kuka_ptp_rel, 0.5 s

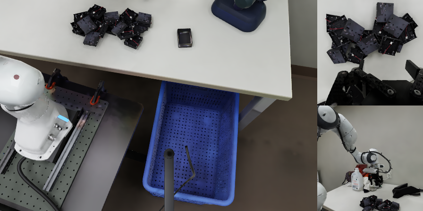R joints 0 -1 -3 -133 -1 133 -3, 504 -28 178, -1 0 -100, 0 100 0, 89. Camera -152 -481 831, 37 12 -92, 30 -95 0

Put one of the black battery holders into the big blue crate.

PTP_REL {A1 2.11, A2 6.51, A3 1.84, A4 -1.15, A5 -2.80, A6 5.03, A7 15.53}
GRIP(77.8)
